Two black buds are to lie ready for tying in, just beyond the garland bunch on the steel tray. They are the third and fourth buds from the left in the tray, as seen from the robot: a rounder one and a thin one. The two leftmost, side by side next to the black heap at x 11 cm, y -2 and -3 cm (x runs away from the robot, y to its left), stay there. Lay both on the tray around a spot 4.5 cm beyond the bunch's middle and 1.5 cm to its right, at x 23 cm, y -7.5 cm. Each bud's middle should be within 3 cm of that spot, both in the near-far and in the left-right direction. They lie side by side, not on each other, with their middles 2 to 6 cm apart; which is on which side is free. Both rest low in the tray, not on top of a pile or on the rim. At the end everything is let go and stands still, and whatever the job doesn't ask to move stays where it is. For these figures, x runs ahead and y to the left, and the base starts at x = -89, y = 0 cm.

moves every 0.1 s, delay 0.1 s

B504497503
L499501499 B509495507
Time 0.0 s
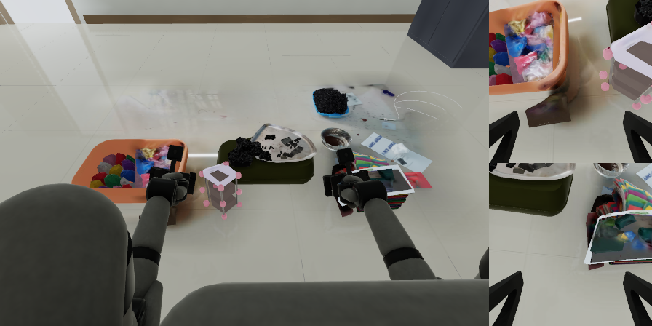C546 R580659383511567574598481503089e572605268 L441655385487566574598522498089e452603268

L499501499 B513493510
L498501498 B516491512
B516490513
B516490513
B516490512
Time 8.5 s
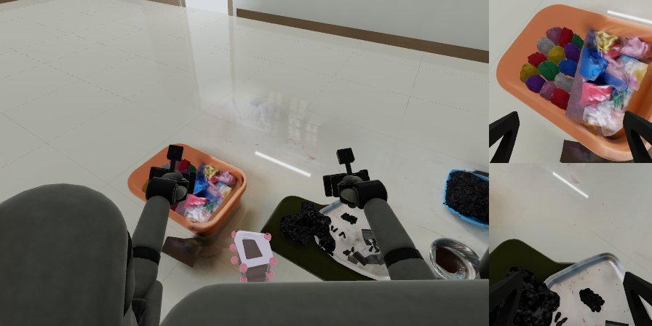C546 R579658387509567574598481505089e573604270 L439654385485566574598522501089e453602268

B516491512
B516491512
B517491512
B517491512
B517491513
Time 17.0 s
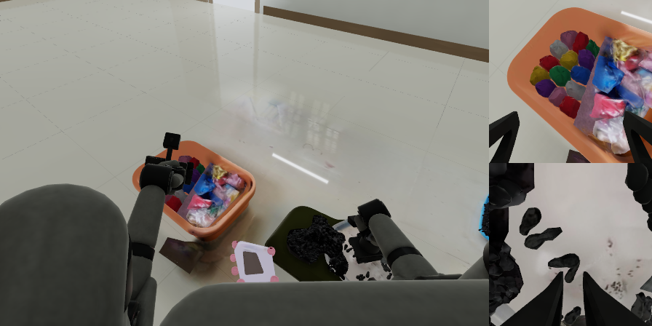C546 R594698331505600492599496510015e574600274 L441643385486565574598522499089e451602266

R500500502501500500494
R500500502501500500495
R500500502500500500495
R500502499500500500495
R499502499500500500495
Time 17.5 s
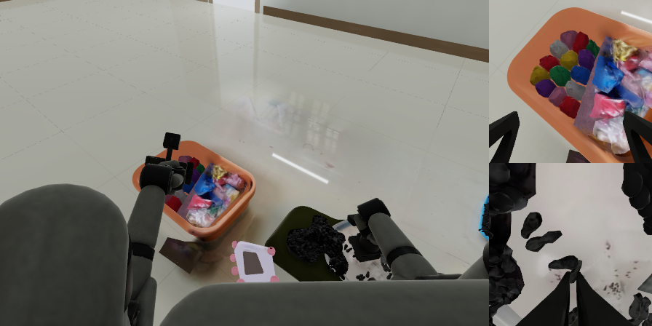C546 R595698332505600492599496510006e575600274 L441643385486565574598522499089e451602266

R500501500500500500495
R499501500500500500506
hold
R499493500
R499485501
R500479501
R501477498
R500487497
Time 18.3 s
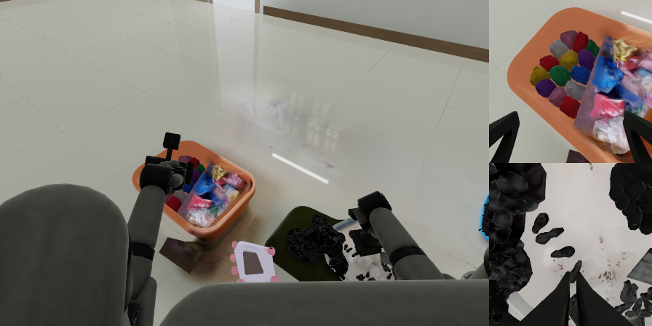C546 R594689334506600494599495510006e576601271 L441643385486565574598522499089e451602266

R500498496
R499503495
R498503496
R499502497
R499502497
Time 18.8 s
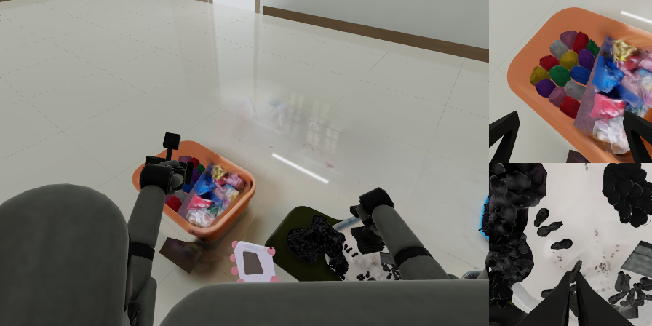C546 R594688334506600494599495510006e578601270 L441643385486565574598522499089e451602266

R500501498
R500501498
R500501499
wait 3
R509501512502500501500
R519502523504500501500
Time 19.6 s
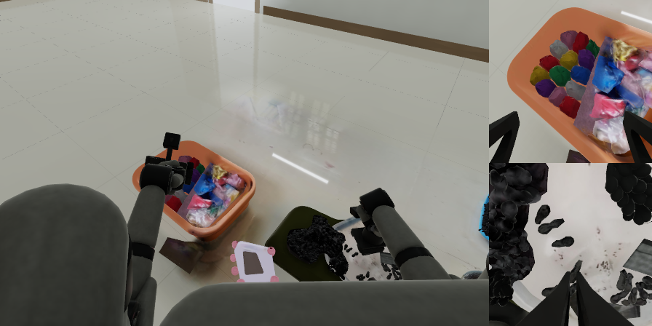C546 R595690333505600492599496510006e578599272 L441643385486565574598522499089e451602266

R518498526504500500500
R518494531505500499500
R517498535506499501500
R515498527505500500500
R517495528505500499500
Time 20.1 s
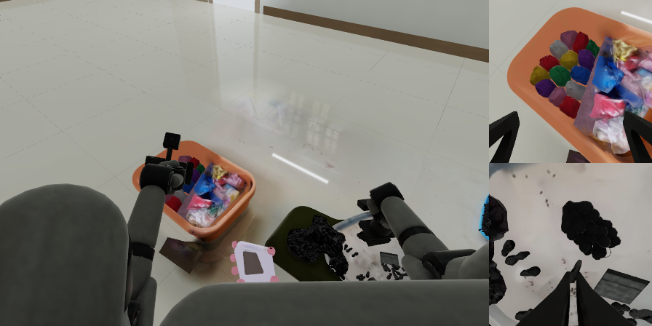C546 R605690344504600498599496510006e578592284 L441643385486565574598522499089e451603266

R517498532505499500500
R514496529505499500500
R509502529506499500500e503512510 L500504501
R506513519505499500500e503523502 L500505499
R505518510e506525499
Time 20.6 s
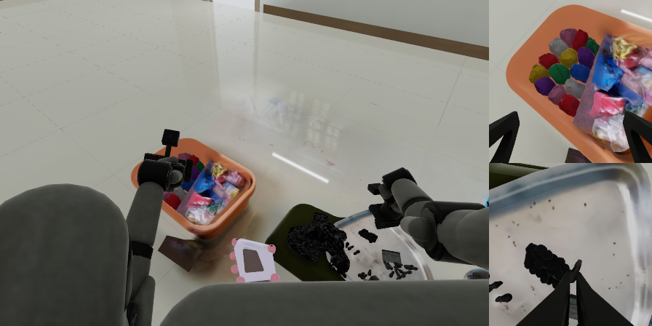C545 R609684358504600506599495509005e574581298 L437638387485566573598522500089e447601269

R504516507502499500500 L501498502
R507513504503500500500 L501498501
R507508504503500499500e499507501 L501496499
R501507506503499499500 L501494500
R500508503 L500495500
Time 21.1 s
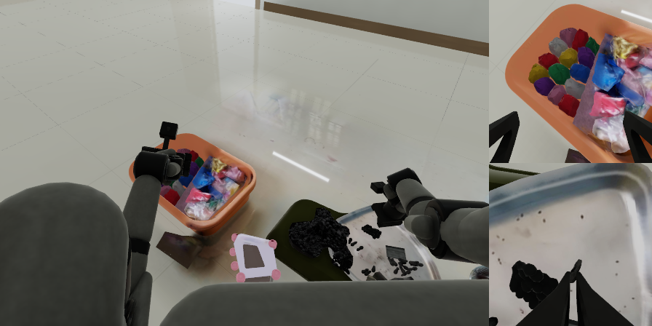C546 R614685356502600509599497510005e578582294 L441634383485566574598522500089e450602265

R500508503502499499500 L500497500
R500510502
R500507501
R499504502
R500502502
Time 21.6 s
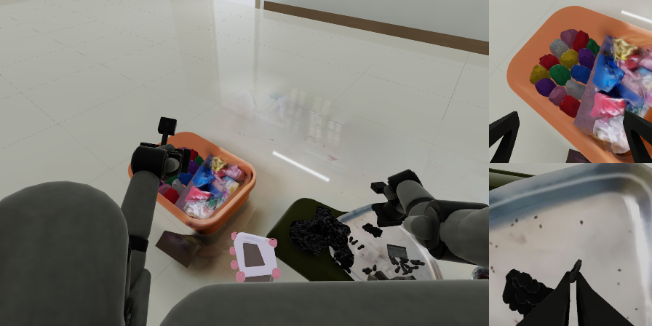C546 R615684357502599510599497510005e580582295 L442630384485566574598522500089e451601267

R500500502
R500501502501500499514
R500501502502500500514
R501502499501500500509e495498502
R502502497e494494506
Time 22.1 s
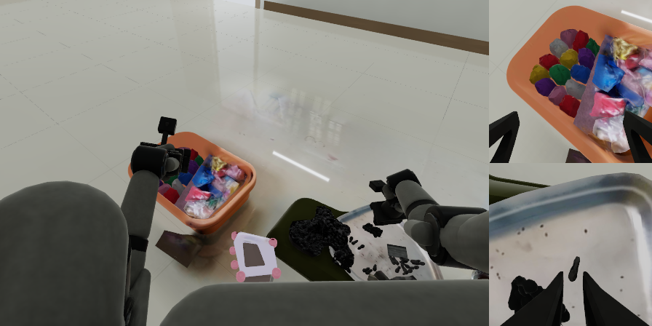C546 R613685357502599511599497511018e580582294 L442629384485566574598522500089e451601267

R504498500e490498505
R500500500500500500500 B500500500
R500500500
R500499502
R498500503
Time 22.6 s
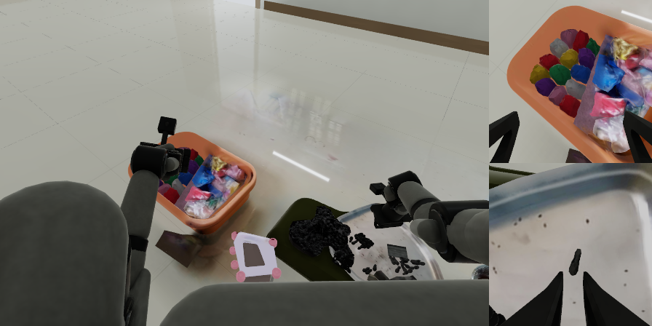C546 R614685356502599510599497510018e581580295 L442629384485566574598522500089e451600267

R499500503
R499499503
R499499503
R499499503
R498500503
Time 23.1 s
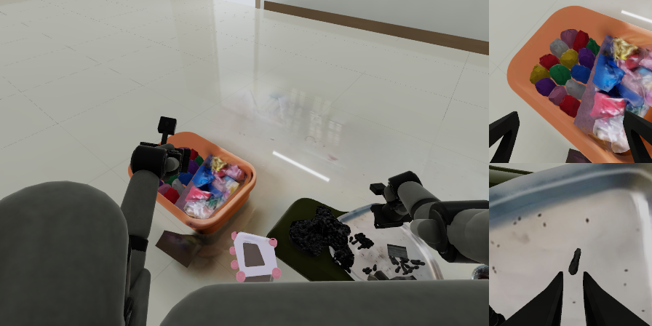C546 R614685357502599510599497510018e581580295 L442629384485566574598522500089e451600267

hold
hold
hold
hold
hold
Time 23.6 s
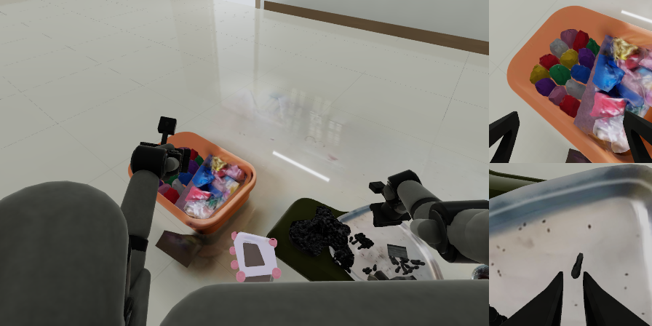C546 R614684357502599511599497510018e582581294 L442629384485566574598522500089e451600267

hold
R500500500e501503498
R499498500499499501500e501507495
R500496498498499502500e500513490
R500493496498500503500e499518485
R500490494498502503500e499521482
R501487491498503503500e499520481
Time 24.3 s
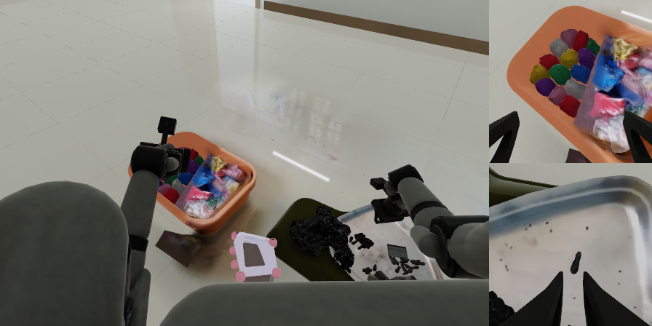C546 R614680358499600510599500511018e582586289 L442629384485566574598522500089e451600267

R503485489499505503500e499520480
R503484489500505502500e499518481
R504487488500505501500e499514484
R501494491500504501500e499509489
R501500494e500505495
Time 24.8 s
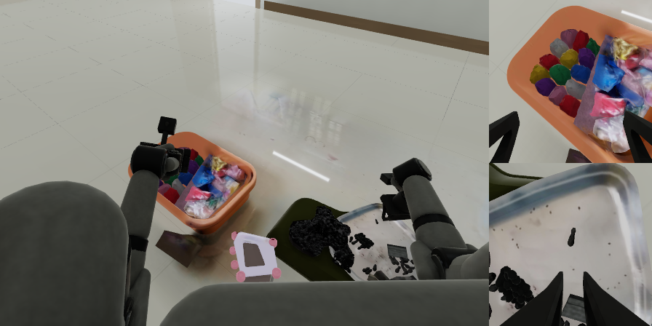C546 R615671355497599511600503504018e582593282 L442629384485566574598522500089e451600267

R501501497
R501501498
hold
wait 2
R488502492497492499528
R476504486495484498528
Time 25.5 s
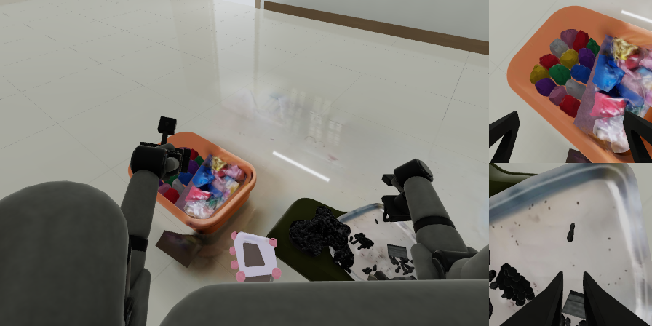C546 R615671353497600509600502506030e583594279 L442629384485566574598522500089e451600267

R469508483493480497516
R474509481493482497500
R488504488496490498500
R491502491497492498500
R489503491497490497500
